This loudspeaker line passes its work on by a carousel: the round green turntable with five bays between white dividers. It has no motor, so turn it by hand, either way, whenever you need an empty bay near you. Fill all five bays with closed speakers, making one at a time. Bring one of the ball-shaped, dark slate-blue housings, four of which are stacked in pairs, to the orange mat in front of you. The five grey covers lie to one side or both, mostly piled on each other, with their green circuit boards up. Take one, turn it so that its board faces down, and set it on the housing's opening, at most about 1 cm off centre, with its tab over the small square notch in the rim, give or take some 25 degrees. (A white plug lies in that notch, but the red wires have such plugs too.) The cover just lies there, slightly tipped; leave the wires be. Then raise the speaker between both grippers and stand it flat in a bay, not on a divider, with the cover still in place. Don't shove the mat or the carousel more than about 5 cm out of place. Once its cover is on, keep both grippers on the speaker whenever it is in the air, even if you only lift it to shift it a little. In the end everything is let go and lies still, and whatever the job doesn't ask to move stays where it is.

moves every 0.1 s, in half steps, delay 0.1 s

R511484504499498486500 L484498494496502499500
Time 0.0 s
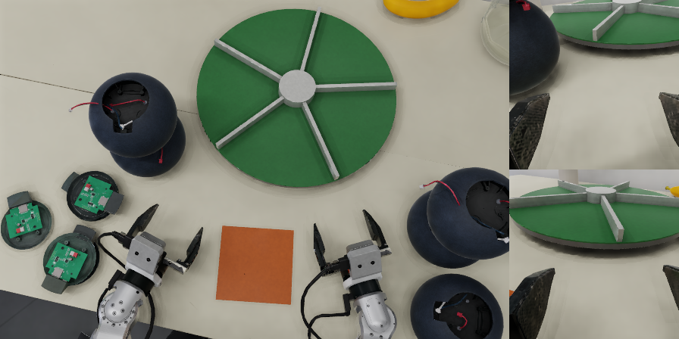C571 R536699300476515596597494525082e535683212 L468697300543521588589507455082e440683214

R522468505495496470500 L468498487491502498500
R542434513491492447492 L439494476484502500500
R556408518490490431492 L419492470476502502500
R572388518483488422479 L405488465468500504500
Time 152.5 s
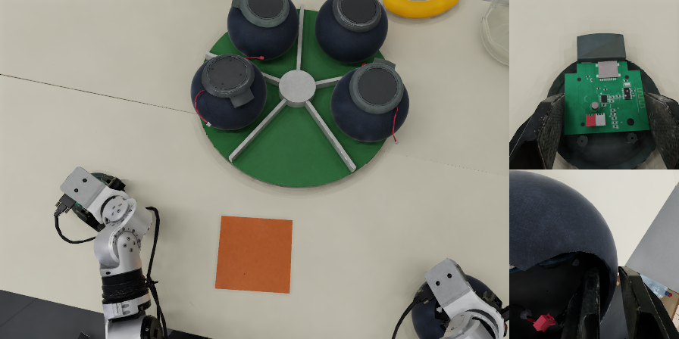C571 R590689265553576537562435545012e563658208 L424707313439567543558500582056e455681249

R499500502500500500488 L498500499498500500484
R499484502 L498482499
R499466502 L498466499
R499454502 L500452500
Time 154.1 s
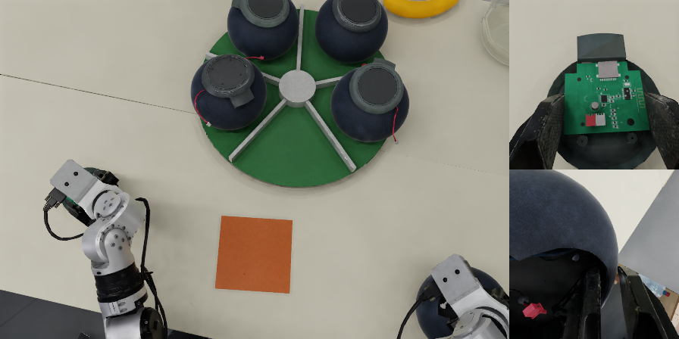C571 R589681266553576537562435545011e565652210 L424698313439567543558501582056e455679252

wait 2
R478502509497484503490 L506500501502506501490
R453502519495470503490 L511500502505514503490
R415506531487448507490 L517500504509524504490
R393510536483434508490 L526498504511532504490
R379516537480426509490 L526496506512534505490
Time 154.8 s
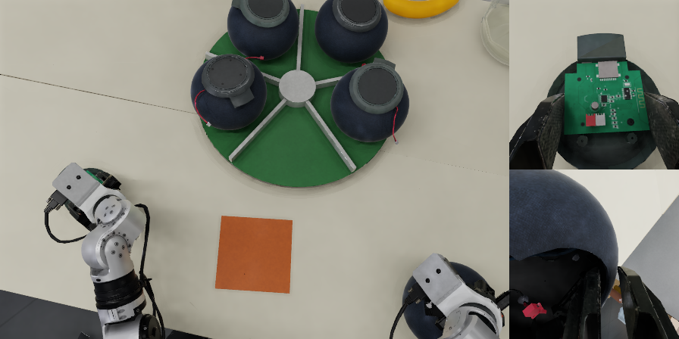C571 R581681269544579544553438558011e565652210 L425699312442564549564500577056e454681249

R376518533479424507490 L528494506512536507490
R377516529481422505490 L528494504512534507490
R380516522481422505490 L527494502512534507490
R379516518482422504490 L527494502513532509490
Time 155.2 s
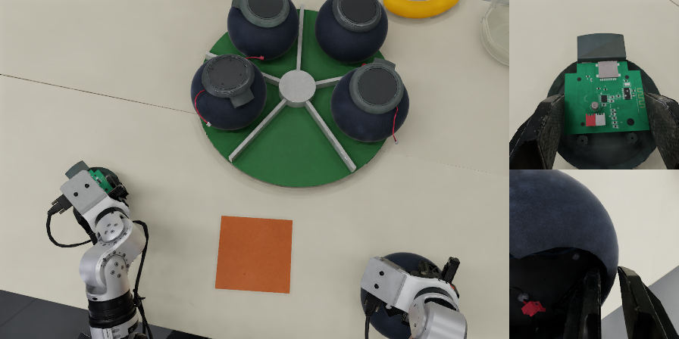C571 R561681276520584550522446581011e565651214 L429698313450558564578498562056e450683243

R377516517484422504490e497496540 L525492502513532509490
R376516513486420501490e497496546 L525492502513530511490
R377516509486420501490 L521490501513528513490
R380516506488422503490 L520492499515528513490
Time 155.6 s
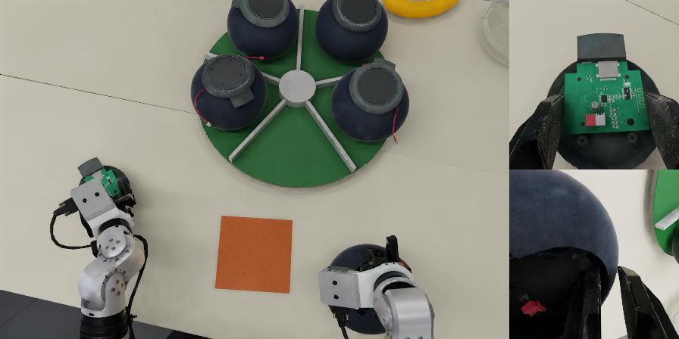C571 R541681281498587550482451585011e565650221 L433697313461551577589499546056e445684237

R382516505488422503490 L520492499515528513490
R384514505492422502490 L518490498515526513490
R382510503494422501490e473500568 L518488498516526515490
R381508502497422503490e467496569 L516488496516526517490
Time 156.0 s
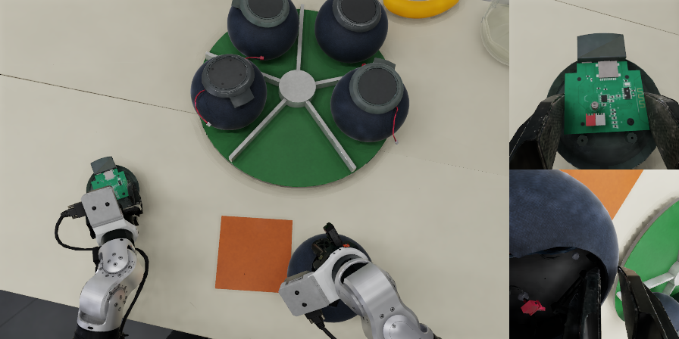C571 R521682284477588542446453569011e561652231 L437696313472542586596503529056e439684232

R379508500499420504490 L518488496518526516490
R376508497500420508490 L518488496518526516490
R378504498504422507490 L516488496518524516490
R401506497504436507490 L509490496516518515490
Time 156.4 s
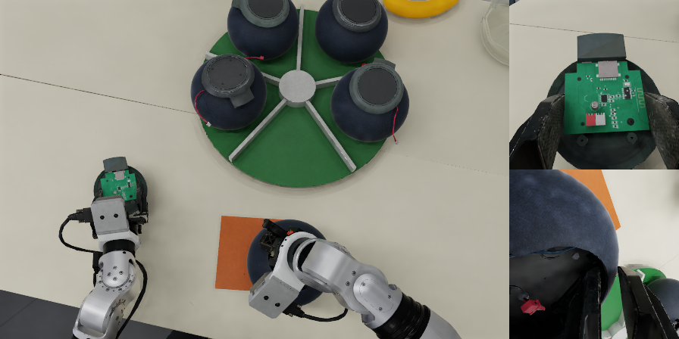C571 R501682286459586529421450536011e555651243 L442694312485531594599510513056e435683227

R423512498504452507490 L505492497513514511490
R460526497501474504490 L497496497508506508490
R477532497499486502490 L491500498503500505490
R487522497499494502490 L487502497
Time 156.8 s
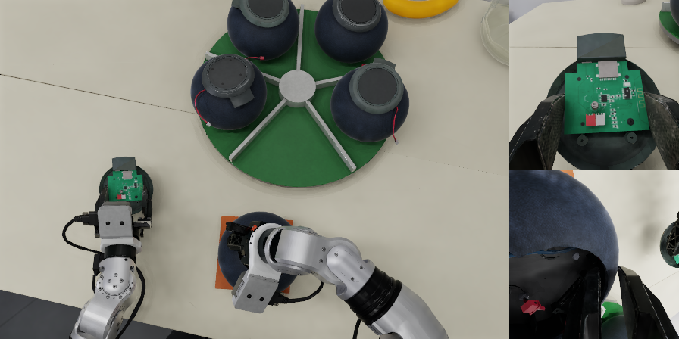C571 R490685286451585520416448514011e548652249 L445693312492524597599514504056e432682226

R486510495 L487502497
R486498495499496504516 L487502497
R486498493499496504516 L487502497
R486498493497496503512 L487500497
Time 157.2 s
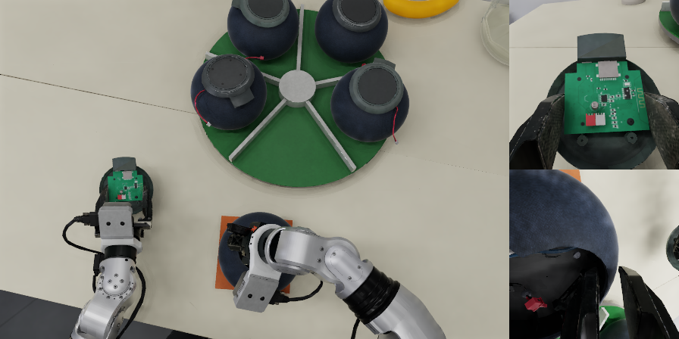C571 R490687286451585520416448514018e548653249 L444693312492524597599515505056e432682225

R488498493 L491500498
R490500494 L496500499
R495500495
R497502497
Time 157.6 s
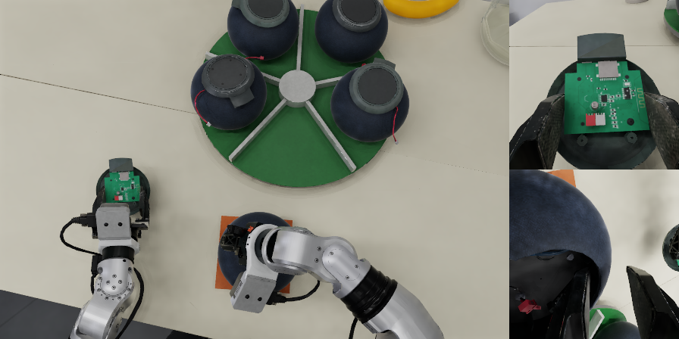C571 R489686286450584519416447513024e547653249 L443693312490524597599516506056e432682225

R511476493
R524452488
R530432487501500504500 L507496496502508501490
R527426485500498510500 L515492494503516505490
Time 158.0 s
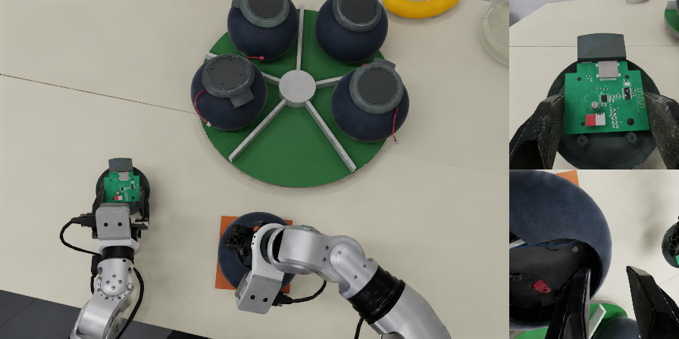C571 R492682285450585518416448514024e549651249 L443693312491524597599516506056e432681225

R522438487496498519500 L541476482512540516490
R515450486494496526500 L566462474520560524490
R511458487491496531509 L582454464527570528490
R514460490491498533509 L586450463533572527490
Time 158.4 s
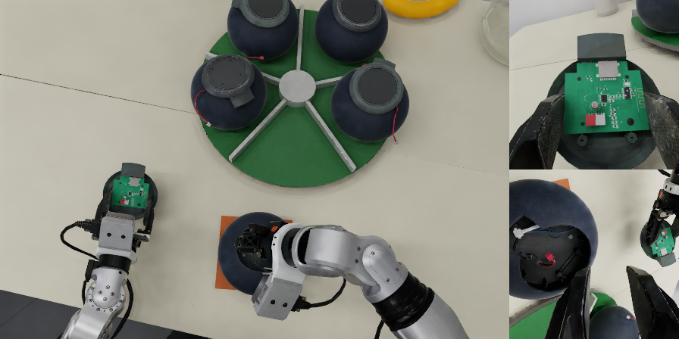C571 R495672282442580515421440513026e554647246 L449690308512517598595526484056e426678222

R514460490489500533513 L585448459539572526490
R514460490489500533509 L581450458541570525490
R514458490487498532513 L578452455545566524490
R514458490487498532509 L575452453548564521490
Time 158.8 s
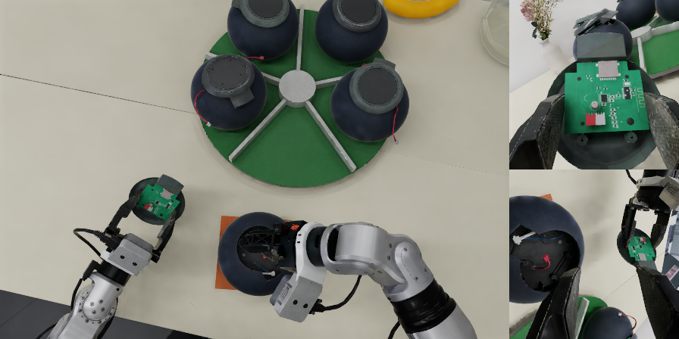C571 R498666281428569510433427517042e556647243 L463681302550500587576547456056e420673222

R516460490487498530512 L575450451554562518490
R518462490484498528509 L570452450555560516490
R518460490484496528507 L568454449558558511490
R518460490482496529500 L566454449559556507490
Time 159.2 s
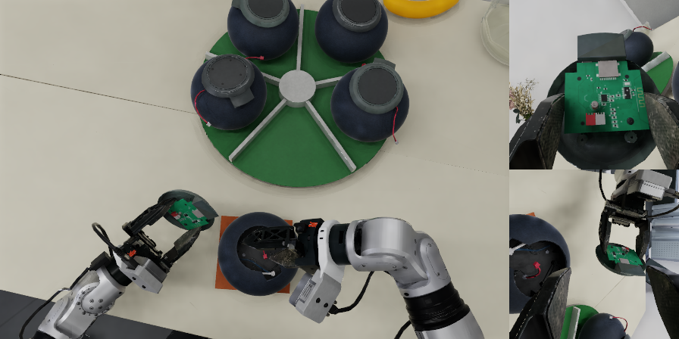C571 R500660279417556503446419522056e557647241 L477671294579482559552570452056e420672229

R518462490482496527500 L562456450558552501490
R520464489481498525500 L558458451554550495490
R516474490486498518500e507484494 L542468461542538494490
R513480493489498515500e507482496 L528480473529528493490
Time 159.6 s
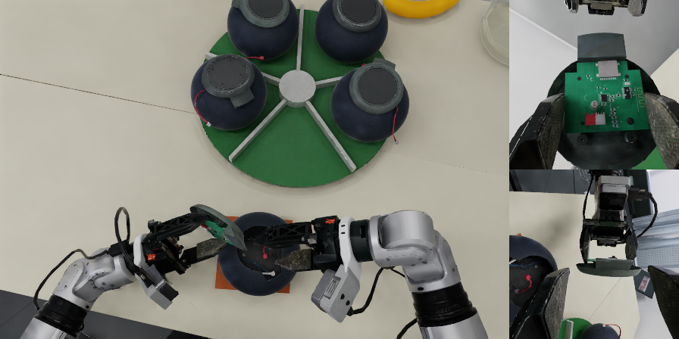C571 R503653277410543496458414529058e557647241 L488662285592467522539586466056e424674240

R507492496494498508500 L512490489513512495490
R502496500495500505500 L504494499503504497490
L497496505
L497494505
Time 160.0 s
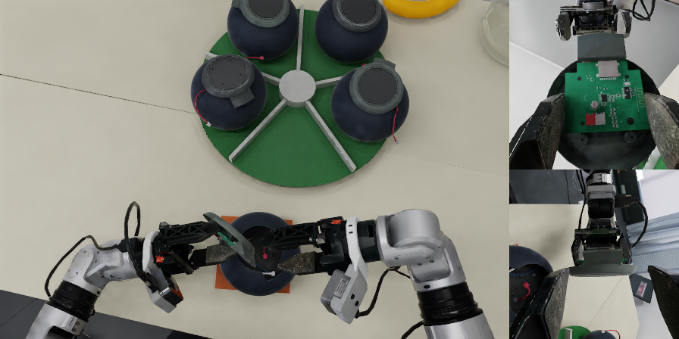C571 R503652276408539493461413531058e558645241 L491661282593465510537588471056e427675244

R503498503 L496494507
R505498503 L496494507
L496496507
L497498505
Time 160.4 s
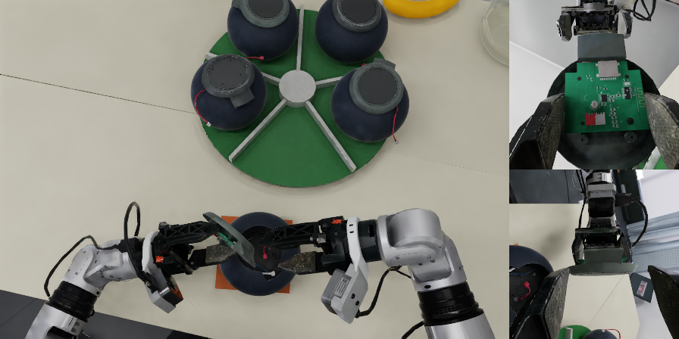C571 R503651276408539494461413532058e558645241 L491660282593464510537588471056e427674244

L499498502
hold
hold
hold
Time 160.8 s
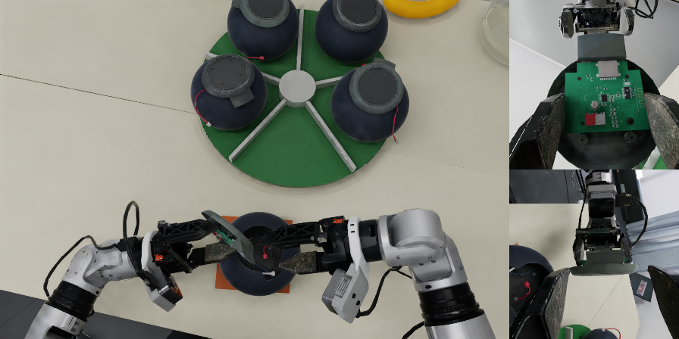C571 R504651276408539494461413532058e558645241 L491660283593464511538588470056e427674244

hold
R487508499
R474514496498498500500
R477516497
R474518494498494499500
R476516495
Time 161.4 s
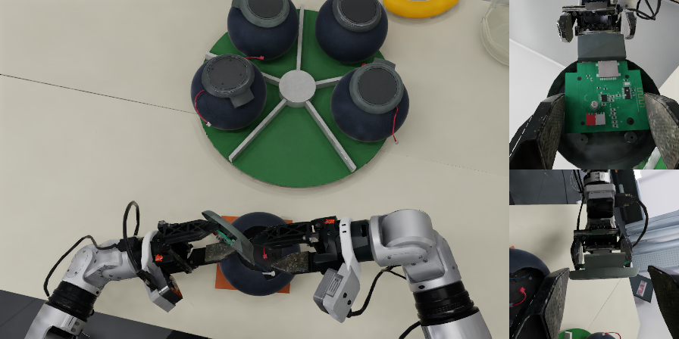C571 R501652276408538494462413533058e558645241 L491660283593464511538588470056e427674244

R474516494498494499500
R482512494
R483510496
R483510496500498500500
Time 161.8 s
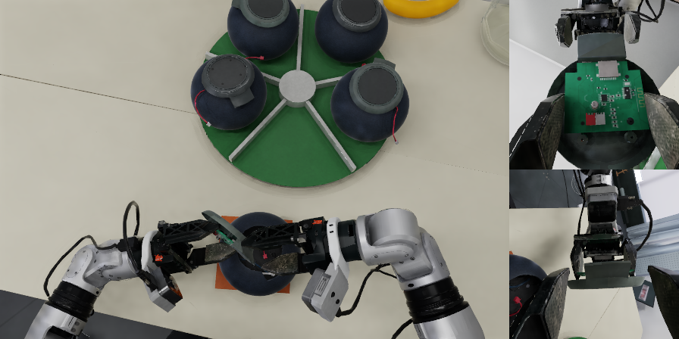C571 R498654276408538491462414533058e557647242 L491660283593464511538588470056e427674244

R480512494
R480512494498496500500
R483510496
R489508496
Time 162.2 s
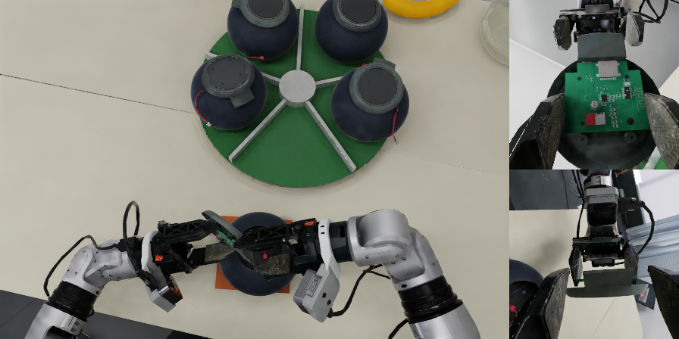C571 R495655275408537490462414533058e556647243 L491660283593464511538588471056e427674244

R496506499
R498504499502498500461
R497504497502498500461
R498504499502498500475
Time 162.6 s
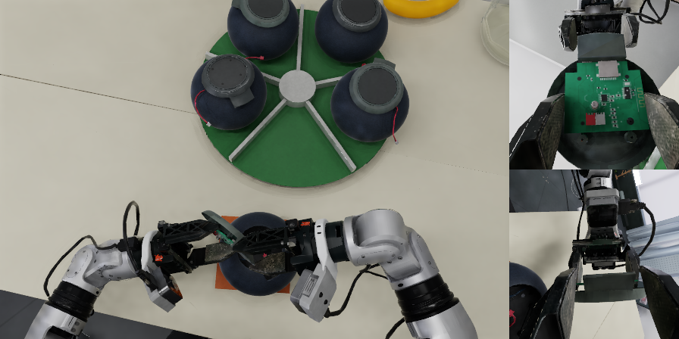C571 R494655275408537490462414533041e556648243 L491660283593464511538588471056e427674244

R498504499500498498483
R498502499500498498483
R498502499500498500483
hold
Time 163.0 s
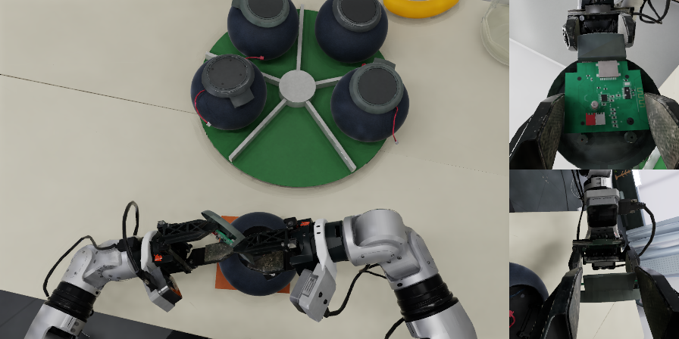C571 R494655275407536490462414533038e555648243 L491660283593464511538588470056e427674244

hold
hold
hold
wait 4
L502498500502500500520
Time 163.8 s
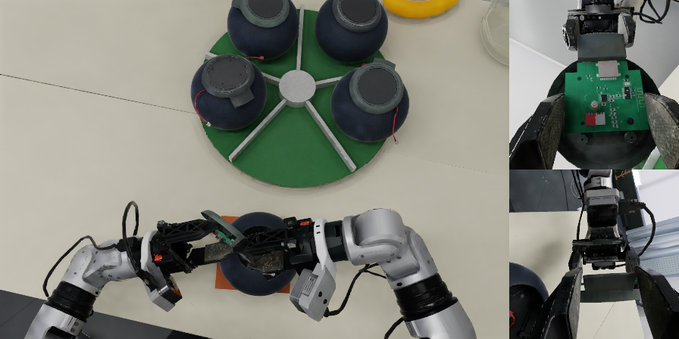C571 R494655276407536490462414533038e555648243 L491660283593464511538588470056e427674244

L500500500502500500520
L500500500500500500515
L497502505
L497502505
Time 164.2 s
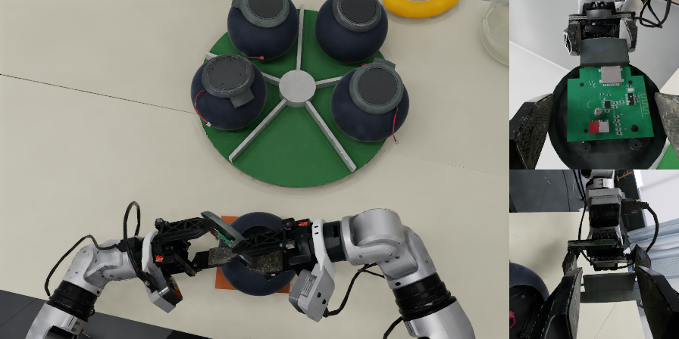C571 R494656275408537489461414533038e555648244 L491660282593463510538588471074e427674245

L497502505
L499502502
R508498508 L473512500
R516498517 L450522496
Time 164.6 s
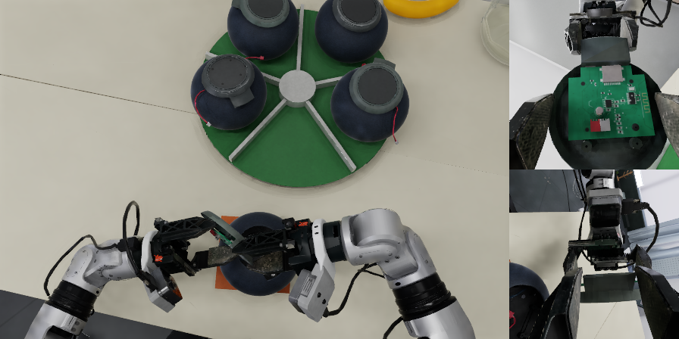C571 R494656275408537489461414533038e555648244 L490660283593464511538588471074e426674244

R521508518520504491490 L449536500498492509500
R519520512541506484490 L466546504496484517500
R519534504563506471490 L482556512494474526490
R518540498571504463490 L488560519493468532490
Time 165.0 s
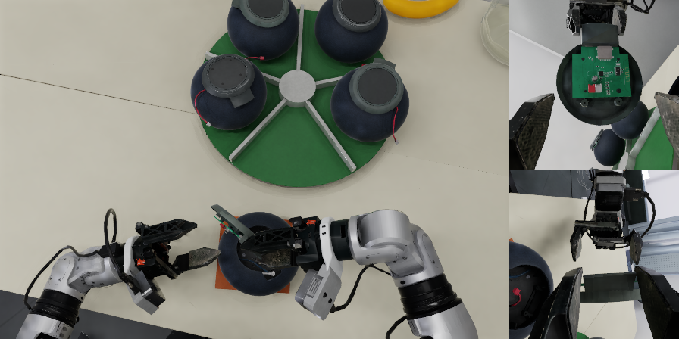C571 R497659277410543496457413522038e556648243 L483667283593470519535589470073e424674240

R520542497576502455490 L492562520494466534488
R520542499577500451490 L493562522494466534493
R521540501574498448490 L495562522494468534491
R521538501573498444490 L493562522494468536494
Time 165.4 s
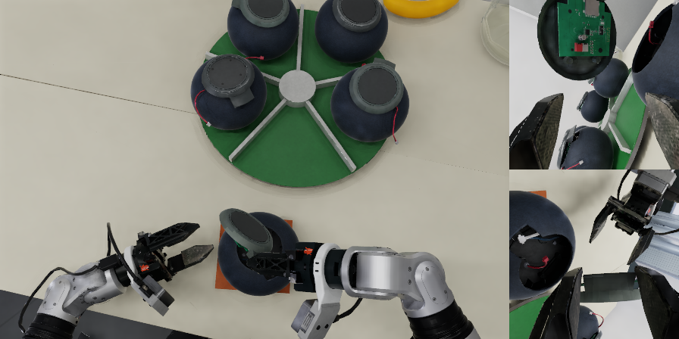C571 R500667275424562517436425487038e559651236 L481678287592490539523593470059e422675232

R523538501568494441490 L492562520492470537491
R525540500565494437490 L492562518492470537493
R527542502561492436490 L494560516492472535491
R529542499557492435490 L493560514494472534494
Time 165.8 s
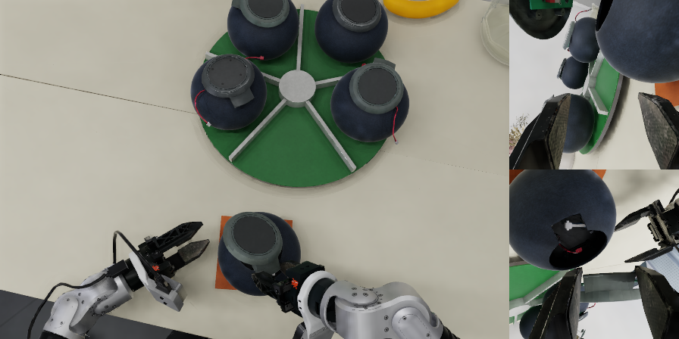C571 R503674274446574539417461460038e560653233 L480689291583510555509594468048e423676227

R523532501543494449490 L496550509494478528494
R518526498530496460490 L499538504495484522500
R510516500515498478490 L502522500497494513500
R506510501507500488490 L503512495499500506500
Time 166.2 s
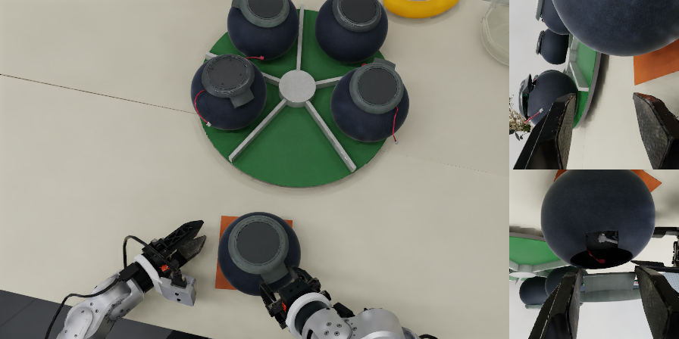C571 R506679273464576555414496450038e560655232 L479696293572524565500594466041e426678224

R503504503 L504506493
R503502503 L504504493
L506502492
L506502492
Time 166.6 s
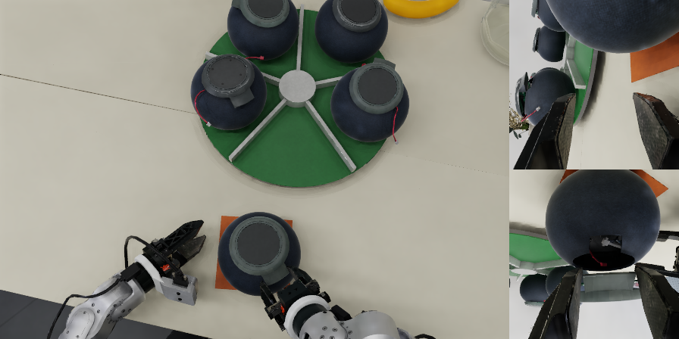C571 R507679273467576556414499449038e560656232 L478697293572525565499594465041e426678224

L504502493
L503502495
hold
hold
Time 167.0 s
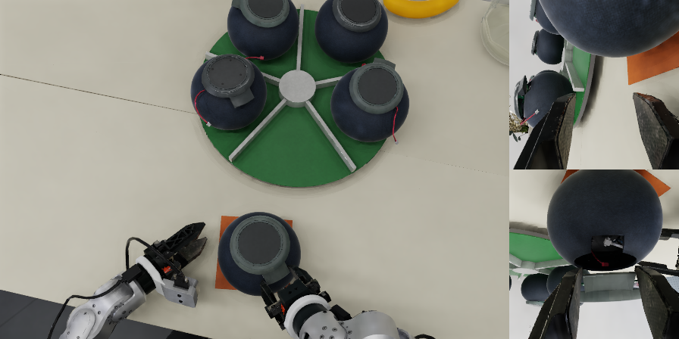C571 R507679273467576557413500450038e559656232 L479697293572526564498594465041e426678223

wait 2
R500514500
R502526500
R502534500
R503532503
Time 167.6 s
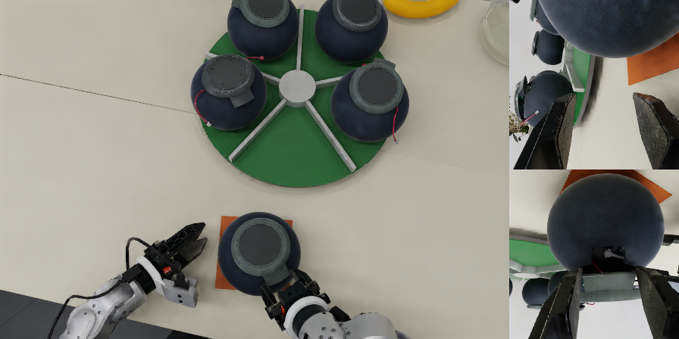C571 R507683273468576556413500451038e559658231 L479697293572525564498594466041e426678223

R503518505
R503508505
R504504501500500498519
R504504501498500499519
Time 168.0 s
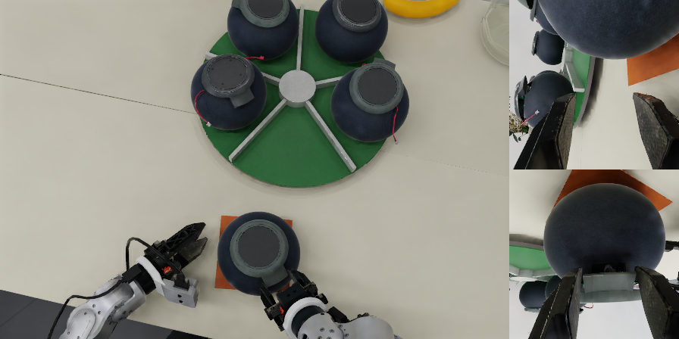C571 R507685273467575557413500450039e558661229 L479697293572525564498594466041e426678223

R502502500498500500514
hold
hold
hold
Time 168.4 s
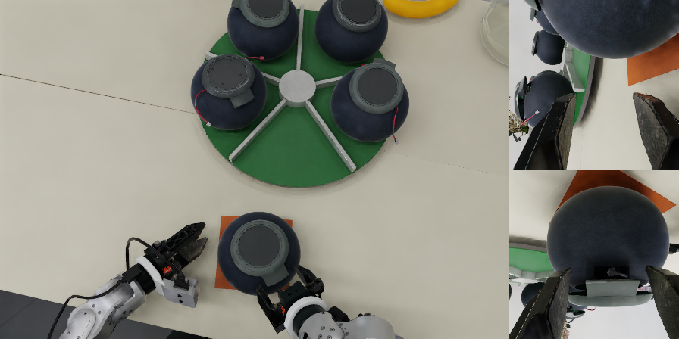C571 R507686273468576557413500451055e559660228 L479697293572525564498594466041e426678223

hold
R509478486
R518458471
R519442460499502504500
R515438459498504509500
R519462485494526526500 L502502500499498502500
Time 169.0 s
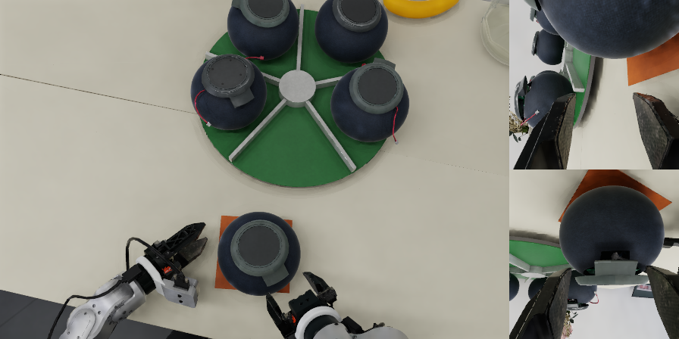C571 R511679269469576557412500452055e562656225 L479697293572525564498594466041e426678223

R523486509490548544500e496534450 L504502499499496504500
R526502531491562556500e481568445 L504504499499494506500
R532504540495566557500 L504504499501494506500
R539510542497566556500 L504504499499494504500
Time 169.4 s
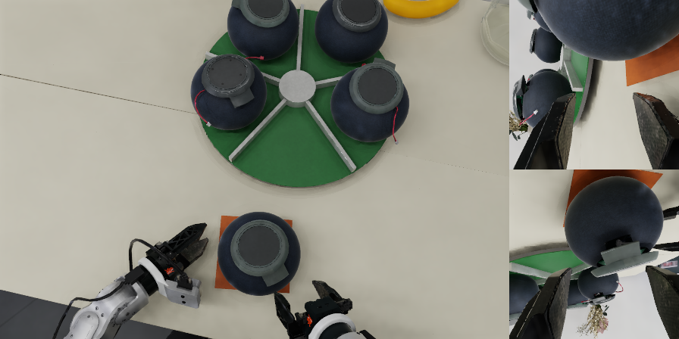C571 R515678269466572560406474477055e561660216 L480698292570527566497594465041e427679222

R536516541499564558500 L506504501499494504500
R532522538500562562495 L506504501499496504500
R531528534500560562495 L506504499501496506500
R526534531501556564492 L504504499499496506500
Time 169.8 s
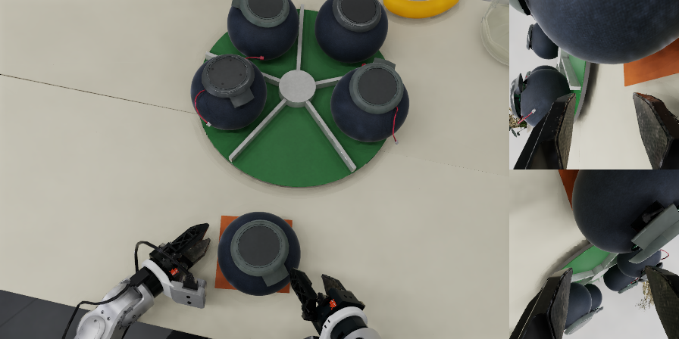C571 R520682275466561571420441513052e553671206 L480698293567529568495593465041e429680221

R523540529501552566495 L506504499499494504500
R517546527502550567493 L506504499499494504500
R512552524502548567495 L506504499501494504500
R503556520502546569500 L506504499501496506500
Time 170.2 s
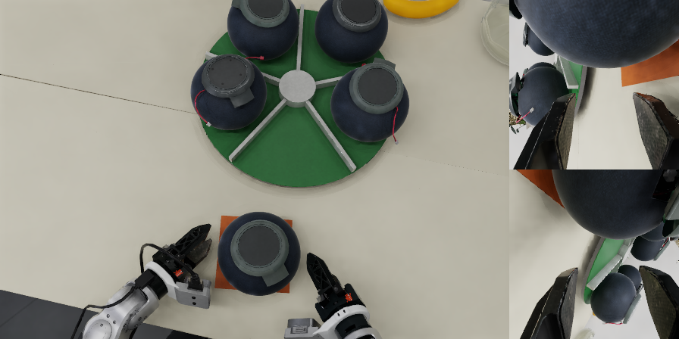C571 R524689280469548582459415534043e540678199 L481699292564531570494593464041e430680220

R496558517504542569500 L506504499499496506500
R491546513503530555500 L505504497
R487536507503520538500 L503502497
R486518503503508522500 L503502497
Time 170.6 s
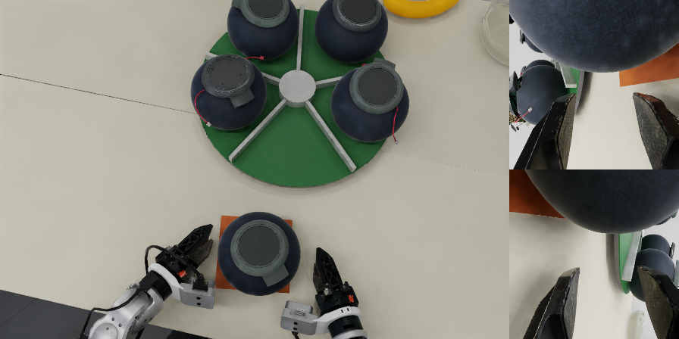C571 R525699283476536590500407537042e529682197 L482700292562533572493593464041e432681220

R484506500501502512500
R485498499501498506500
R484494500501496504500
R484494500501496504500
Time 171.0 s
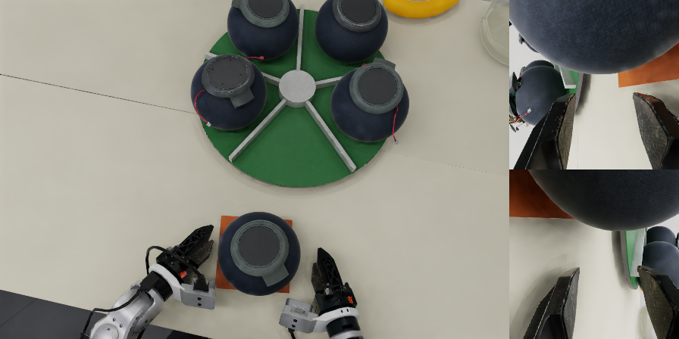C571 R526701283478535591507407537042e528682197 L482700292562533572492593464041e432681219

R483494498501496504500
R485492499503496503500
R490494500
R496496501
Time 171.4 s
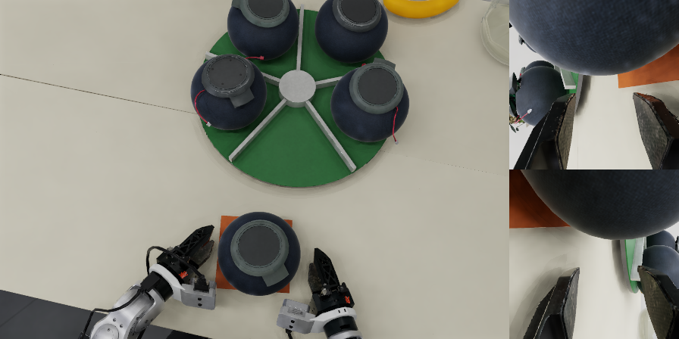C571 R524701283476535591507407537042e528682197 L482700292562533571492593464041e432681219

hold
hold
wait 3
R486498501 L512498497
R472498505 L523498494
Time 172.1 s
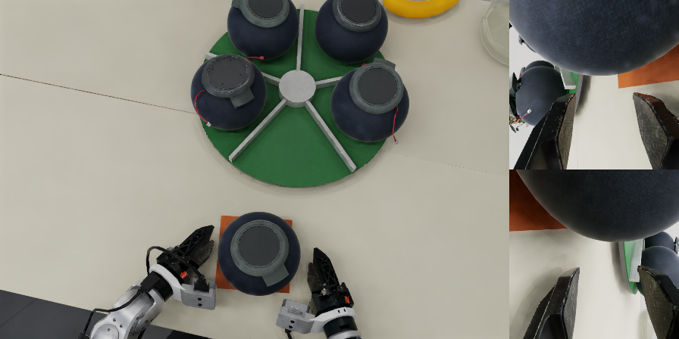C571 R524700283475534591508407536042e527682197 L482700292562533571492593464041e432681219

R464498504 L533496492
R462502505498500499500 L535496492
R460502503 L535496492
R458502504 L537496489
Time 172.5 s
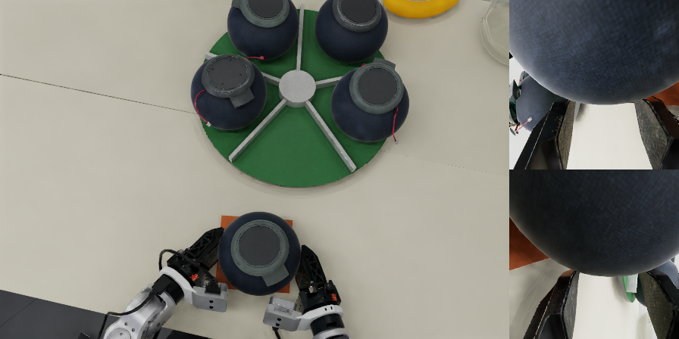C571 R518699284476533591509407535042e524683197 L486699291560533573493593463041e435682219

R461502501 L534496488
R463502499500490498500 L533496484501510498500
R464490496500488500500 L533484482501512498500
R464476496498486500500 L533470482501514498500
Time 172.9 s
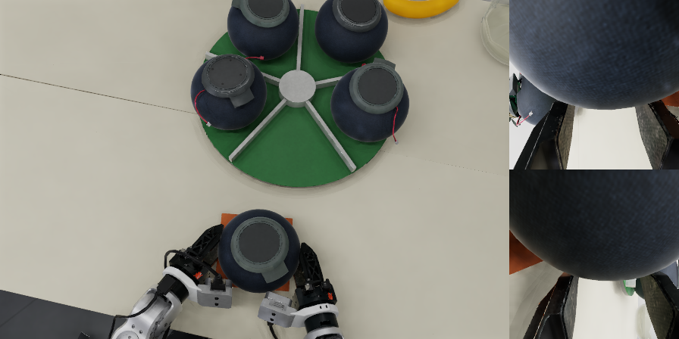C571 R518699285482533593510407535042e521683197 L486699292555534576493593464041e437683218

R464454496500486502500 L533448482501514496500
R465434500503488503500 L533428484503514495500
R467426502507488504500 L533422484504514493500
R466430502507488504500 L532426486506514492500
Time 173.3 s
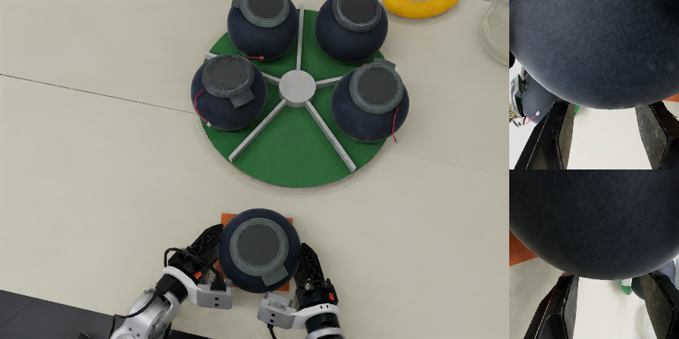C571 R518694284482537591509408539041e521683197 L486694292555537575491592461041e437683219

R466452502507486504500 L532448486506514490500
R466470502507488504500 L534466486506514490500
R466482502507488504500 L532478486504514493500
R466482502507488504500 L534480486504514493500
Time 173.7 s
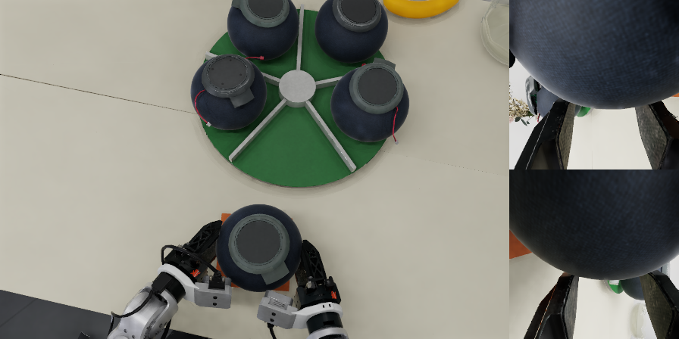C571 R518689284482537591509408539041e520683198 L486689292555537575491592461041e438683220

R466482502507486503500 L534480486504514493500
R466482502507486503500 L534480486506514492500
R466482502507486504500 L532480488506514492500
R466482502507488504500 L532480488506514492500
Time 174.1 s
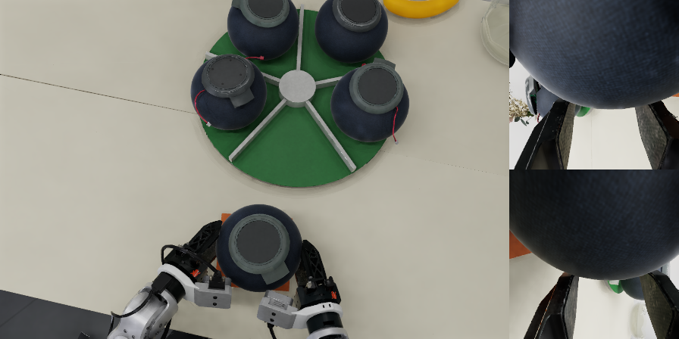C571 R518689284482537591509408539041e520683199 L486689292555537575491592461041e438684220

R471482517507488504500 L537478501506514492500
R475480533509486504500 L543476517506514492500
R484482561507486504500 L552478545504514491500
R492488578505486503500 L558484562502514491500
R498490597503488503500 L564486579503514493500
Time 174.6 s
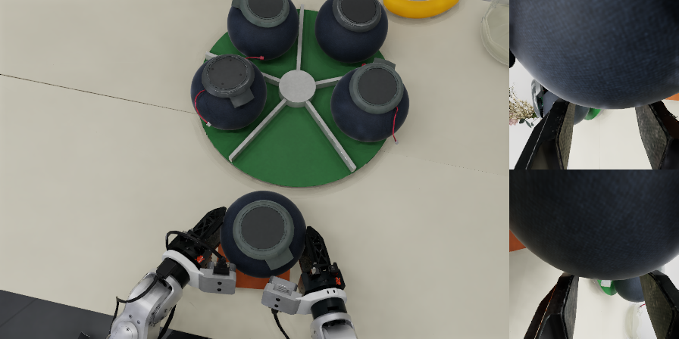C571 R520687292482535592508407536041e523684206 L488687299555535576492593463041e440684227

R502492602501488504500 L565490585501514494500
R503492608501488506500 L567490591501514494500
R505492608501488506500 L567488593501514494500
R505492608503490505500 L567488593501514494500
